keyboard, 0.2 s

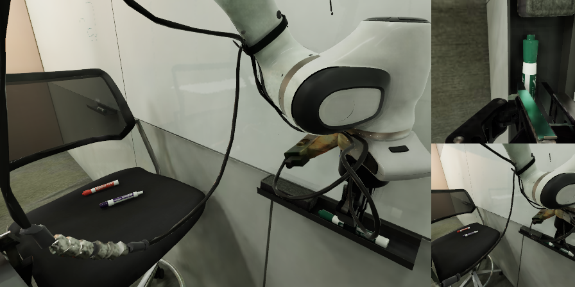R 262 304 352, 15 98 14, 72 -21 66, 24. Camera 310, 0 37 93, 100 1 0

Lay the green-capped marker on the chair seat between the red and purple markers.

> f1
